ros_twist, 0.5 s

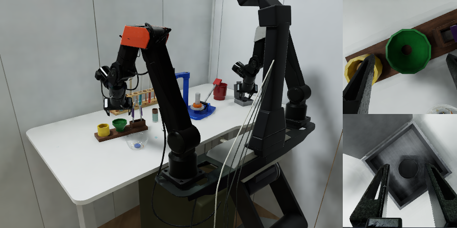R 317 -389 40, 39 -43 -81, -74 -67 0, 37. L 399 330 95, 52 -25 -81, -46 -89 -2, 75. Camera -496 756 501, 73 -57 -39, -61 -79 0

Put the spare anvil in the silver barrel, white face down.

right_twist: {linear: {x: 0.001, y: -0.003, z: -0.021}, angular: {x: 0.00, y: 0.00, z: 0.00}}
right_gripper: {position: 0.038}
left_twist: {linear: {x: 0.000, y: 0.000, z: 0.000}, angular: {x: 0.00, y: 0.00, z: 0.00}}
left_gripper: {position: 0.076}
